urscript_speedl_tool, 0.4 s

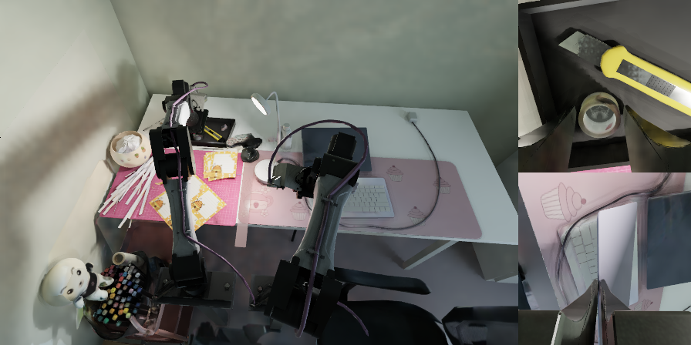R 164 674 397, -20 88 43, 13 -41 90, 2. L -239 839 746, 12 87 48, 97 -1 -22, 43. Camera 856, 1 83 56, 100 -1 0

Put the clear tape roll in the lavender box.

speedl(in_tool([0.000, 0.000, 0.000, 0.00, 0.00, 0.00]), a=5) # right
rq_move(255) # right
speedl(in_tool([0.020, -0.003, -0.028, 0.04, 0.05, 0.02]), a=5) # left
rq_move(128) # left
